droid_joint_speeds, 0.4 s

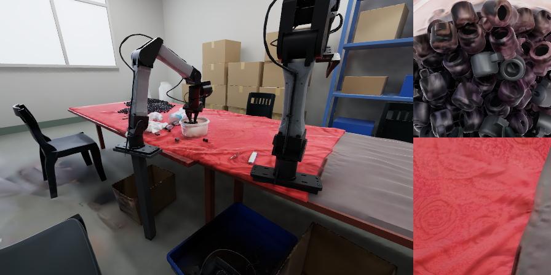R joints -13 78 99 -82 -5 -12, 283 -349 322, 48 -2 -88, 0 -100 3, 98. L joints -26 102 71 -54 -14 -40, 318 191 79, 18 19 -97, 26 -96 -14, 22. Camera -543 -280 331, 86 38 -34, 41 -91 -1

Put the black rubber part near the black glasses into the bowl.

[0.00, 0.00, 0.00, 0.00, 0.00, 0.00, 0.00, 0.51, -0.20, 0.10, -0.32, 0.21, 0.11, 0.62]
